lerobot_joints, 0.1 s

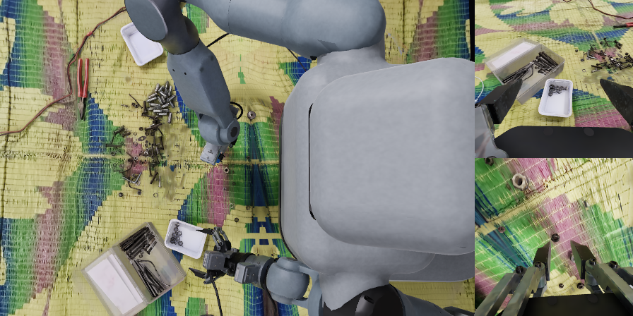R joints 9 71 -116 100 99 -25 31, 219 -112 44, 0 0 -100, 92 -40 0, 29. L joints 116 -72 -28 -123 -10 15 -2, 292 202 223, 79 -14 -59, -18 -98 -1, 101. Camera 174 20 1358, 0 -6 -100, -100 0 0
{"right_j1.pos": 9.1, "right_j2.pos": 71.3, "right_j3.pos": -116.2, "right_j4.pos": 100.1, "right_j5.pos": 98.5, "right_j6.pos": -24.8, "right_j7.pos": 31.0, "right_grip.pos": 29, "left_j1.pos": 115.6, "left_j2.pos": -72.1, "left_j3.pos": -28.2, "left_j4.pos": -123.3, "left_j5.pos": -10.1, "left_j6.pos": 14.6, "left_j7.pos": -2.4, "left_grip.pos": 100}

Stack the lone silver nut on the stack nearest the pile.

{"right_j1.pos": 9.7, "right_j2.pos": 67.8, "right_j3.pos": -117.7, "right_j4.pos": 100.0, "right_j5.pos": 97.3, "right_j6.pos": -22.9, "right_j7.pos": 29.2, "right_grip.pos": 29, "left_j1.pos": 115.6, "left_j2.pos": -72.1, "left_j3.pos": -28.2, "left_j4.pos": -123.3, "left_j5.pos": -10.1, "left_j6.pos": 14.6, "left_j7.pos": -2.4, "left_grip.pos": 100}
